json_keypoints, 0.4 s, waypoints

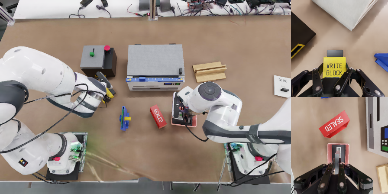R 159 -166 132, -1 1 -100, 99 -13 -1, 12. L 316 315 16, 15 -18 -97, -77 -63 0, 72. Camera -14 35 938, 32 2 -95, 0 -100 -2
{"right": {"points": [159.5, -166.4, 251.6, 142.6, -163.5, 131.7, 174.7, -167.6, 131.4]}, "left": {"points": [298.9, 336.1, 132.7, 280.8, 285.8, 15.8, 352.1, 344.3, 15.9]}}

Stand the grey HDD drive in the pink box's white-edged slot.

{"right": {"points": [160.5, -164.3, 252.6, 149.8, -162.3, 132.7, 169.6, -164.7, 132.5]}, "left": {"points": [304.6, 332.5, 130.8, 303.1, 294.6, 14.1, 342.9, 327.8, 14.3]}}
